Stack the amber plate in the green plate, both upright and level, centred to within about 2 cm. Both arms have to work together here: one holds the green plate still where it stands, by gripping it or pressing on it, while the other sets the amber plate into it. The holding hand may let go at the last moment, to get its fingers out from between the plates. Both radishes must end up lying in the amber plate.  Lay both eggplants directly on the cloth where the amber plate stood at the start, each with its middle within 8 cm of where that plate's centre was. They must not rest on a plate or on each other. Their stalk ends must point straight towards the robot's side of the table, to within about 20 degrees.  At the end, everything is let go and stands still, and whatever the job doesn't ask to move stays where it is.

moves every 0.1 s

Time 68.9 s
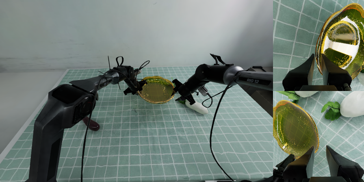C545 R549614343476592530554538425038 L500624362530592527588463529024

R504498500501494497540 L498495498499500500540
R507498500501491496540 L496493496499501501540
R509497499501488495529 L491484490498502502528
R510496499502486495512 L486474485498503502512
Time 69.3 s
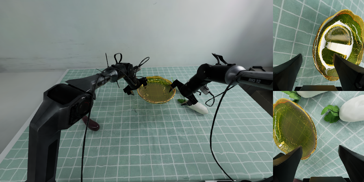C545 R551614342477593528563536431088 L500618362531590529587461529075

R507495501502489496500 L486480486497503503500
R508494502503488496500 L481490483498508506500
R509494501503487495500 L477499480498513509500
R510493501503484494500 L473506478498519512500
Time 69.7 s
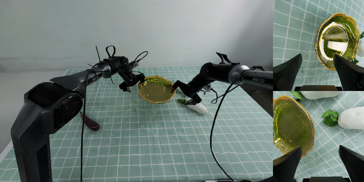C545 R554613342478594527573534441089 L495610358531591529591463521075

R511493501502483494500 L472510478499522513500
R512493502502483494500 L471512477499524513500
R512493502503483494500 L471514477499525513500
R511494501503483495500 L472513477499525512500
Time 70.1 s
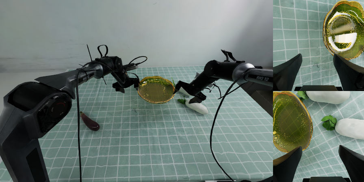C545 R558612342479594525585531456089 L487610353526593525596474496075

R511494501503483495500 L472513477498525512500
R511494501503483495500 L473512477498525511500
R511494502503483495500 L473512476498526511500
R511495502502483495500 L473512476498526510500
